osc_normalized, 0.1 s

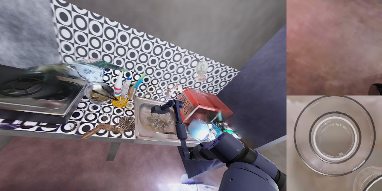R 563 -738 18, 36 -20 -91, -48 -87 0, 71. L 390 425 -243, 42 1 -91, 1 -100 0, 82. Base. Head -41 43. Camera 243 -38 686, 51 -64 -57, -58 -75 32

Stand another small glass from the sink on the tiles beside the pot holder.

[0.000, 0.000, 0.000, 0.000, 0.000, 0.000, -0.74, 0.000, 0.000, 0.000, 0.000, 0.000, 0.000, -1.00, 0.000, 0.000, 0.000, 0.000, 0.000]
